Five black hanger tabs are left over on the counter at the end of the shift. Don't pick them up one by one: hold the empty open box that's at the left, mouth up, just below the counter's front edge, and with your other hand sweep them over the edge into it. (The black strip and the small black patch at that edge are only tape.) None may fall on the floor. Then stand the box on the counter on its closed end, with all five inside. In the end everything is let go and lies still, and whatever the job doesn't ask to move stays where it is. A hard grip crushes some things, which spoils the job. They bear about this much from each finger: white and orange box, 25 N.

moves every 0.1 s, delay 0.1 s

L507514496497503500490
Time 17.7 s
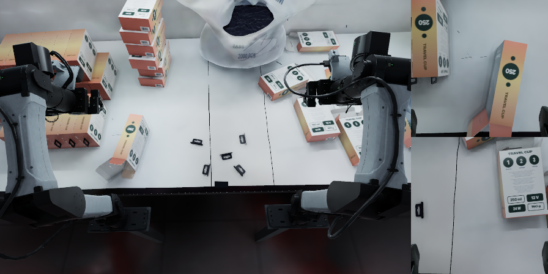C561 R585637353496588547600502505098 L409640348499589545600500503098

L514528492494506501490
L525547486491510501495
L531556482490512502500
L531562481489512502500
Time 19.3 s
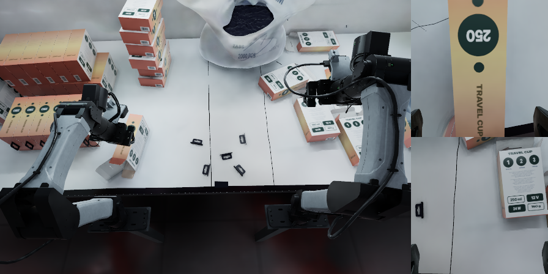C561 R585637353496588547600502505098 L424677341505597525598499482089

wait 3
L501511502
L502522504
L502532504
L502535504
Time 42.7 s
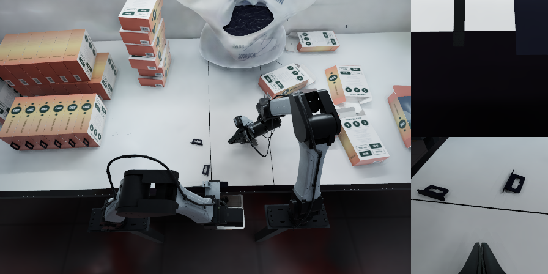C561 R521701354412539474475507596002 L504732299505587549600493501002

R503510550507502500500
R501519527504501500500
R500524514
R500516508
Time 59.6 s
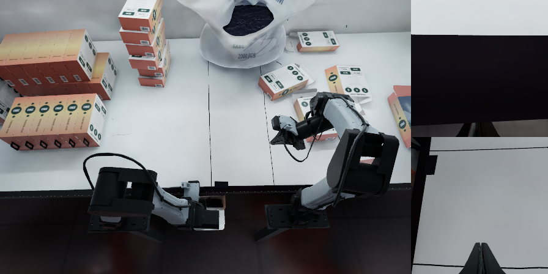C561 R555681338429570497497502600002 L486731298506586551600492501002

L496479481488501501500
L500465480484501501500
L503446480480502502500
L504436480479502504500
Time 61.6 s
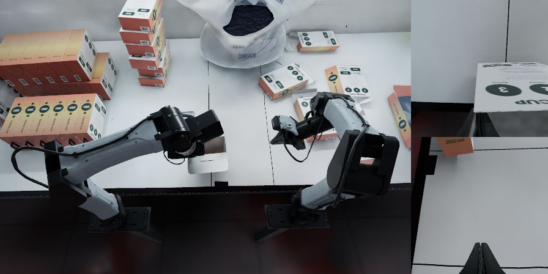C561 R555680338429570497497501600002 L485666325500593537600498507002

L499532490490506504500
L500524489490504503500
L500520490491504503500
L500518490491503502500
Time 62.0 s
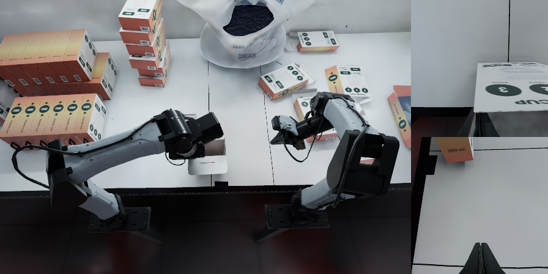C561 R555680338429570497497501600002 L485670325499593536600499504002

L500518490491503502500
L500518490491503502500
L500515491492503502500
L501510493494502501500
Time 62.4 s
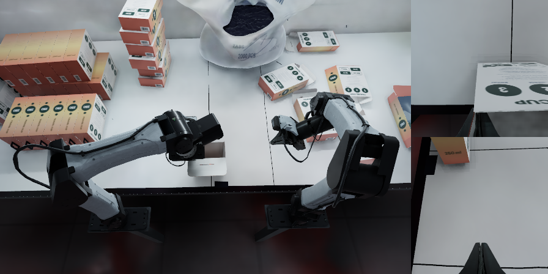C561 R555680338429570497497501600002 L485672324498595532600501503002

L501505496497501500500
L501502498
hold
hold
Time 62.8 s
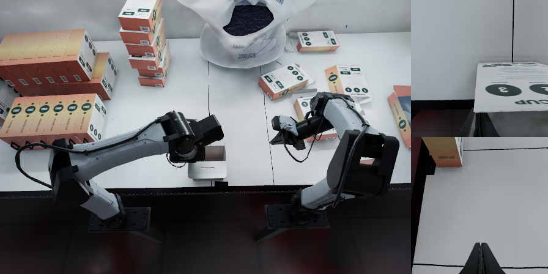C561 R555680338429570497497501600002 L485674323498596528600501501002

hold
hold
L500498501500500500540
L500497501500500500540
L500488500500500500527
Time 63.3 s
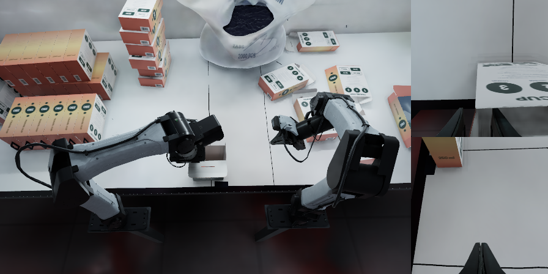C561 R555680338429570497497501600002 L485674323499596528600501501032

L500479499500500500509
L503464499
L506454500502500497500
L498452500505500493500
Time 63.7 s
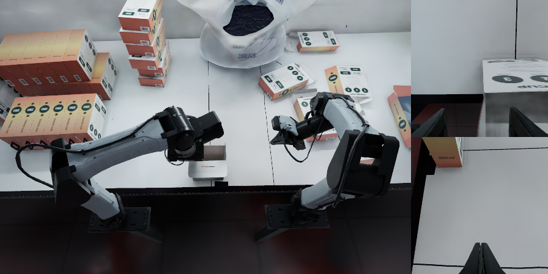C561 R555680338429570497497501600002 L484668322496596527600504501049

L488454500509500489500
L466456500516500483500
L448453502522500477500
L445462503521499479500
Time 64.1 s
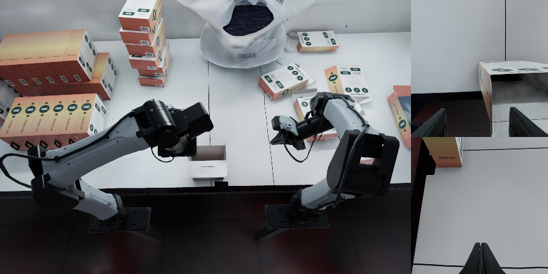C561 R555680338429570497497501600002 L479656322509593535600491501049

L453473503518500485500
L474489503511501495500
L487498502505501501500
L496499503503501502500
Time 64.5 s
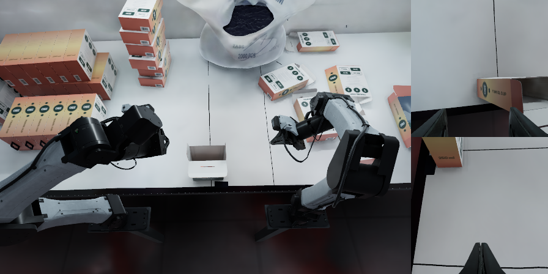C561 R555680338429570497497501600002 L466647322525583550596472499049

L497499503
L497499503
L497499502
L498498502
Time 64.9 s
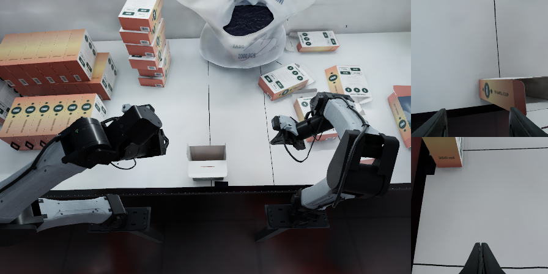C561 R555680338429570497497501600002 L466648322524583551596473498049

L499498501
hold
hold
hold
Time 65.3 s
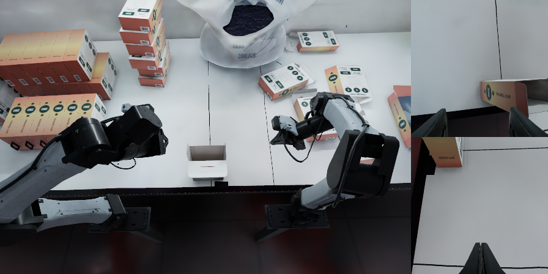C561 R555680338429570497497501600002 L465648322523582552597474498049

hold
hold
hold
hold
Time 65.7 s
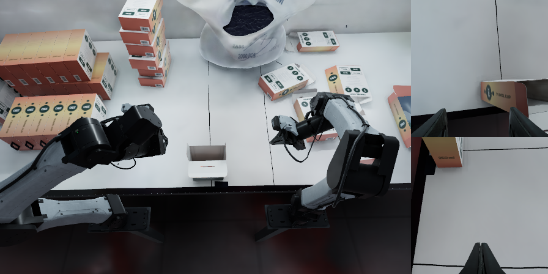C561 R555680338429570497497501600002 L465648322523582552597474498049

hold
hold
hold
hold
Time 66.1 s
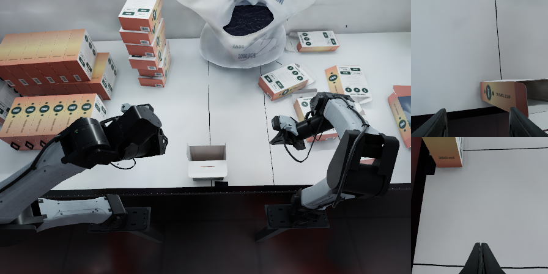C561 R555680338429570497497501600002 L465647322523582552597474498049

hold
hold
hold
hold
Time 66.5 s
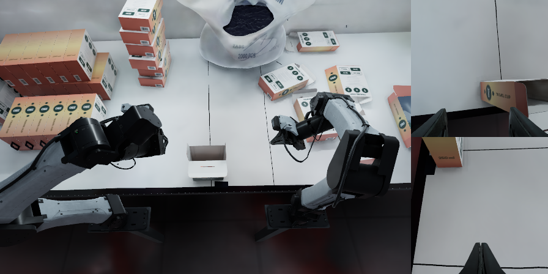C561 R555680338429570497497501600002 L465647322523582552597474498049

done
